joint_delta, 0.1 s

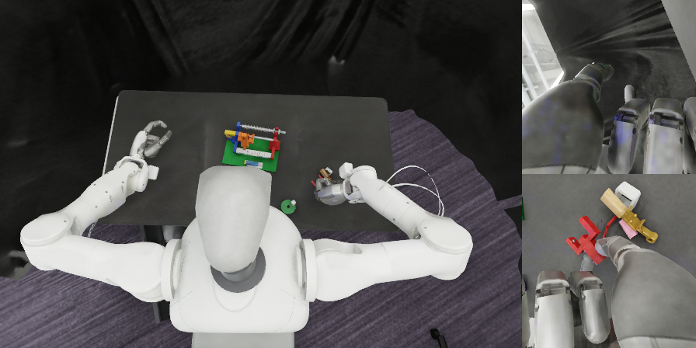R joints 123 -84 -65 110 134 -50 0, 303 -298 68, 64 23 -73, 55 -81 23, 13, tips -35 -88 192, -34 -108 192, -17 -77 100, 3 -78 93, 23 -84 83. L joints 82 -77 -23 99 -16 -24 22, 491 276 185, 52 -84 -18, 77 55 -34, 30, tips -45 75 198, -43 113 198, -20 75 101, 1 77 96, 18 80 85. Camera -9 -42 1240, 30 -2 -95, -2 -100 1

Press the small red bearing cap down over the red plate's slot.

R523490511528485491551487 L500500500500500500500502t500500500i500500500r500500500l500500500
